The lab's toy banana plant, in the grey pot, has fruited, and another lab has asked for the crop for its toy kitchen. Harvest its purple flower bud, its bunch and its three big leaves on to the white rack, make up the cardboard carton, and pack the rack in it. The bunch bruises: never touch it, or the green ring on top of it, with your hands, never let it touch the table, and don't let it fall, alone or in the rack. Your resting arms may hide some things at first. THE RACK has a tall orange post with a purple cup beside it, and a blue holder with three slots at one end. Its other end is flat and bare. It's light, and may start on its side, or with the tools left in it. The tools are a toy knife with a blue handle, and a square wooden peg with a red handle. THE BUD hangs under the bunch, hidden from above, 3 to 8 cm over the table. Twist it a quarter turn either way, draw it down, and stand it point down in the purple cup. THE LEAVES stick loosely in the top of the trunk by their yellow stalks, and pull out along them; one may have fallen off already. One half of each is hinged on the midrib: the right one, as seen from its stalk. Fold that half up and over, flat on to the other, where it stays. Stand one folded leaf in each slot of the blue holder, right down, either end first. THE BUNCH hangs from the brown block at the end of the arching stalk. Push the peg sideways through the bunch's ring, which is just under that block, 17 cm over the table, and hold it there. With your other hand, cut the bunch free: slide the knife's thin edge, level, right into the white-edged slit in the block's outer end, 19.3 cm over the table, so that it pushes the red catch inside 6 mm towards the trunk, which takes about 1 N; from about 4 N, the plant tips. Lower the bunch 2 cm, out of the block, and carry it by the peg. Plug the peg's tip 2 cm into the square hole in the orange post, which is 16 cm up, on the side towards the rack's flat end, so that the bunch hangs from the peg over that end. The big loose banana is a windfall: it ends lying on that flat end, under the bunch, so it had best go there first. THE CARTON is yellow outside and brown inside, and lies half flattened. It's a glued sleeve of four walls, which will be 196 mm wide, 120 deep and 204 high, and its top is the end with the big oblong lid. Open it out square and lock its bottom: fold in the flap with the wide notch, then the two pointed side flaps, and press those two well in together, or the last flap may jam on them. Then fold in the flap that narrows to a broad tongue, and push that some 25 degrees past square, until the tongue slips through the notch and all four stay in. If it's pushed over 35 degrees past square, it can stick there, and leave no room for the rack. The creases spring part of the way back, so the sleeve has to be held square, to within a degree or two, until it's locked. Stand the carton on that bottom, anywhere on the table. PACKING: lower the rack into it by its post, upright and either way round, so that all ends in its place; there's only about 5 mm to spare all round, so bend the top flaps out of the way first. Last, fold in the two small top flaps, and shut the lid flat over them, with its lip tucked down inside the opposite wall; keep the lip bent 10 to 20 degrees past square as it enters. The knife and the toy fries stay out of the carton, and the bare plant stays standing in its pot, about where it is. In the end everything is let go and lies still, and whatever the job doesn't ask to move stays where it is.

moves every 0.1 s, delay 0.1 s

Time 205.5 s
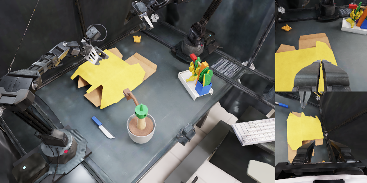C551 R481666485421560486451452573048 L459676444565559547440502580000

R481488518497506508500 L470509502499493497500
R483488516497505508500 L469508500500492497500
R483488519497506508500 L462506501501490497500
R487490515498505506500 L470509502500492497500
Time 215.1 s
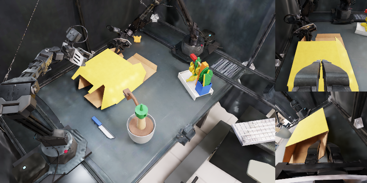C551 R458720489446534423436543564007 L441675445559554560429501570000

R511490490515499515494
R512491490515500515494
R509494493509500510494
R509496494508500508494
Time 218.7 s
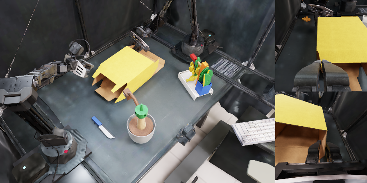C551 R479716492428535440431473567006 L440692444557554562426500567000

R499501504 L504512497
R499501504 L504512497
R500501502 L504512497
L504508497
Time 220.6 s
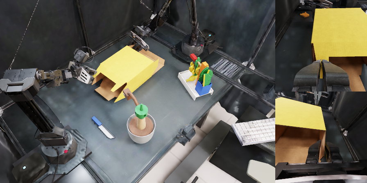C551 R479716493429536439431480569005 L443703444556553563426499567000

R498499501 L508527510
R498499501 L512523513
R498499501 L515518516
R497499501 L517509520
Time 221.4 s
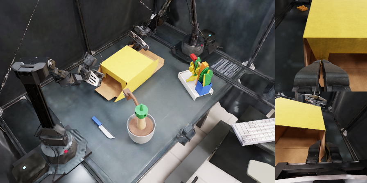C551 R478716494429536439431480569004 L449716451557554562426501567000

L465493484506499497500
L465495486506499496500
L470496489505499496500
L476501498503499497500
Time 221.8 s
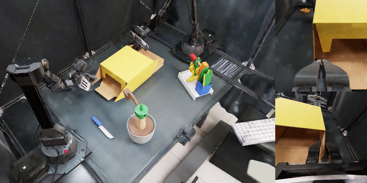C551 R478716494429536439431480569004 L439715445558548565425500567000

L483504505503500498500
L486505509503500498500
L486502511503500499500
L487500511503500499500
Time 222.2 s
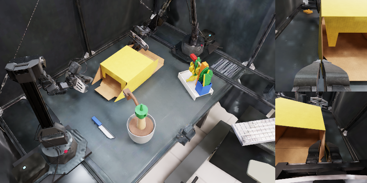C551 R478716494429536439431480569004 L434717445560545566425501567000

L488500510
L489500509
L490499509503500499500
L490499509503500499500
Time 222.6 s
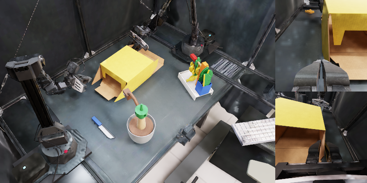C551 R478716494429535439431480569004 L432718447561544566426501567000

L491498508503499499500
L492497506
L494496505
L495496504
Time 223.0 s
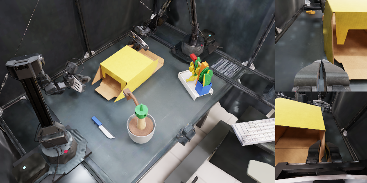C551 R478716494429535439431480569004 L431719449561542567426501567000

L494495504
L495495504
L496496503
L498497501
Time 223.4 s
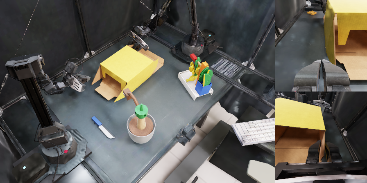C551 R478716494429535439431480569004 L430719449561542568425501566000

L499498501
L500498501
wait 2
R498500501497500496497 L507507500497498496500
R497500502494500493497 L515514500494495492500
R497500503496500494498 L524516494493496493500
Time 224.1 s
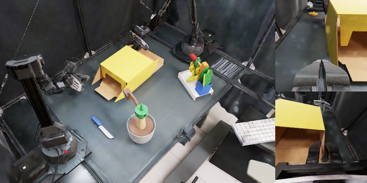C551 R478716494430536438430483570004 L429719450560541569423503564000

R498501504498500497498 L531513487495498496500
R500502503 L534510484496500498500
R500501502 L534510485497500499500
R500501502 L533508489497501499500
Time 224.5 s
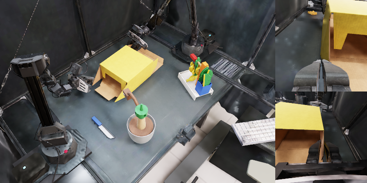C551 R477716494431537437430488570003 L437721449559540570421508561000

R500501502 L535507492497502499500
R500501502 L534507495497502500500
R499500502 L533507497
L533507498498502500500
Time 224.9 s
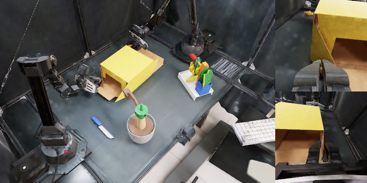C551 R477716494432537437429488570003 L446721449558540570421509561000

L532505501
R499499501 L517501488499504500500
R499499501 L500498474499505501500
L486495466499504501500
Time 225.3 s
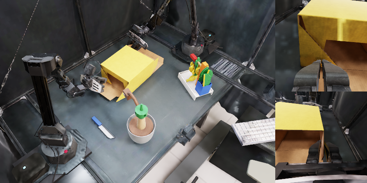C551 R477716495431537437430488570003 L453722448560541569422509562000

L489492461499504500500
L500491458499505500500
L509492462499505500500
L516493464498505500500
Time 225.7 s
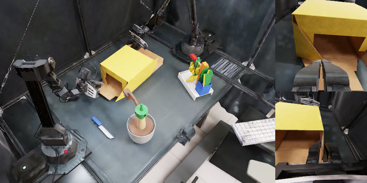C551 R477716495431537438430488570003 L450718437562540567424509565000

L525493463498506500500
L530493461498506500500
L521498471498504500500
L521500472498504500500
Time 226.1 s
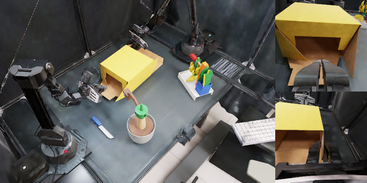C551 R477716495431537438430488570003 L457714427566540564428508569000

L523502469497503500500
L530501463498505501500
L533507465498504501500
L533515468497502501500
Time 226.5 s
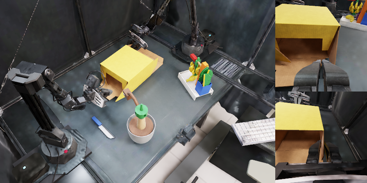C551 R477716495431537438430488570003 L465712419568539562430508571000

L531518471497501500500
L519526483496501501500
L507531496497500501500
L493527510497499502500
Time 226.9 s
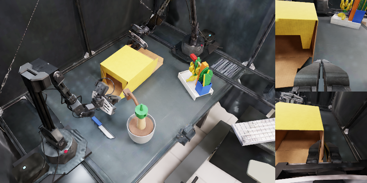C551 R477716495431537438430488570003 L474717412569540560432509573000

L487518518
L483512524
L484508525
L490507525
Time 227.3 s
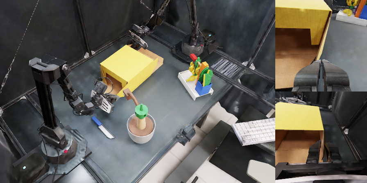C551 R477716495431537438430488570003 L470721420569540561431508572000

L495507526
L500507525
L503507524
L504506524
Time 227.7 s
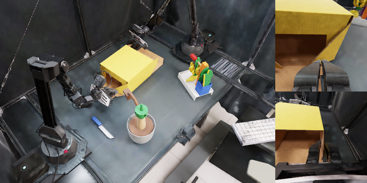C551 R477716495431537438430488570003 L469721429569540560431509572000

L505506524
L490502507
L476497491
L472495484
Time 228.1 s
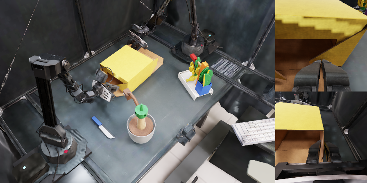C551 R477716495431537438430488571003 L469722434569541560432509573000

L470494479
L468496475
L470497478
L468501481
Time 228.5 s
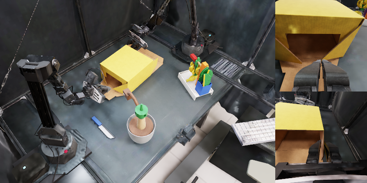C551 R477716495431537438430488571003 L458719430568541561431508572000

L470504482
L469505485
L480505488
L486505488
